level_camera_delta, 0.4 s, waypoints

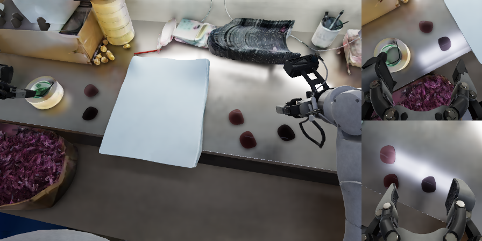R 275 550 329, -13 83 54, 97 -1 25, 84. L -498 497 402, 41 72 56, 79 2 -61, 98. Camera 697, -6 88 47, 100 7 0

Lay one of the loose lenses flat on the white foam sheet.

R526600482476488496479 L570593582483507517480
